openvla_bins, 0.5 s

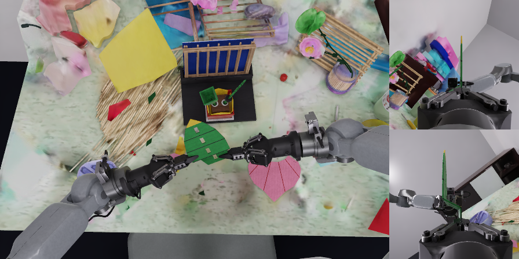R 68 66 1127, -99 16 6, -4 -59 80, 2. L 2 65 1084, 91 -36 -20, 6 59 -80, 2. Camera 1326, 0 -28 -96

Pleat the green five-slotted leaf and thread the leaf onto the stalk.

123 119 120 128 128 128 0 128 128 128 128 128 128 0
